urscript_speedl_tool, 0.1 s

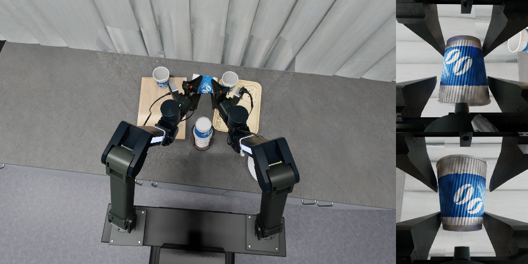R 64 746 446, -44 0 90, 0 -100 0, 60. L 17 744 451, 57 0 82, 1 100 -1, 82. Camera 1002, 1 94 33, 100 -1 0

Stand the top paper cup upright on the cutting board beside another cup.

speedl(in_tool([0.000, 0.000, 0.000, 0.01, 0.04, 0.01]), a=5) # right
rq_move(79) # right
speedl(in_tool([0.000, 0.000, 0.000, 0.00, 0.00, 0.00]), a=5) # left
rq_move(0) # left
